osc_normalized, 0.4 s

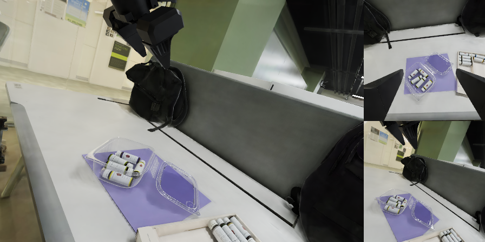R 361 -11 335, 76 2 -66, -5 -99 -9, 86. Camera 129 -321 318, 77 60 -23, 64 -69 34

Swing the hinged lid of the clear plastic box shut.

[0.208, -0.251, -0.553, 0.518, 0.246, -0.348, -1.00]
